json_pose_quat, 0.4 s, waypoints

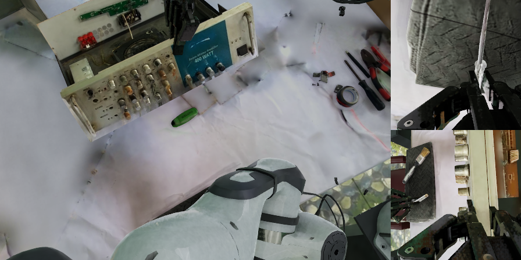R 566 -37 260, -45 38 -81, 88 2 -48, 19. L 231 -29 40, 46 20 -87, -39 92 1, 13. Camera 168 108 974, 28 -14 -95, -43 -90 0
{"right": {"position": [0.566, -0.037, 0.260], "rotation": [0.307, -0.700, -0.644, 0.040], "gripper": 0.019}, "left": {"position": [0.231, -0.029, 0.040], "rotation": [0.252, -0.190, 0.947, 0.055], "gripper": 0.013}}

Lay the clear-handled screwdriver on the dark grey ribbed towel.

{"right": {"position": [0.564, -0.034, 0.272], "rotation": [0.311, -0.699, -0.643, 0.036], "gripper": 0.000}, "left": {"position": [0.232, -0.029, 0.038], "rotation": [0.251, -0.191, 0.948, 0.052], "gripper": 0.000}}
